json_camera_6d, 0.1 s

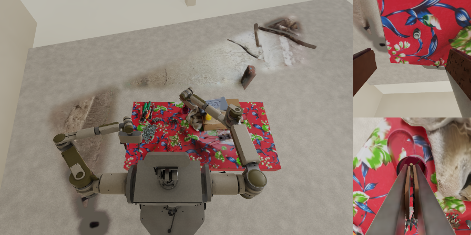R 82 -89 1488, -6 33 94, 74 64 -18, 2. L -323 222 1277, -8 70 71, 100 2 8, 84. Camera 1349, 1 -48 -88
{"right": {"position": [0.082, -0.089, 1.488], "rotation": [0.667, -0.688, 0.287, 0.743, 0.644, -0.181], "gripper": 0.002}, "left": {"position": [-0.323, 0.222, 1.277], "rotation": [-0.040, -0.714, 0.699, 0.996, 0.025, 0.082], "gripper": 0.084}}

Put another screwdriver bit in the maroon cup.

{"right": {"position": [0.078, -0.080, 1.501], "rotation": [0.668, -0.684, 0.293, 0.742, 0.644, -0.186], "gripper": 0.000}, "left": {"position": [-0.323, 0.222, 1.277], "rotation": [-0.039, -0.713, 0.700, 0.996, 0.026, 0.083], "gripper": 0.084}}
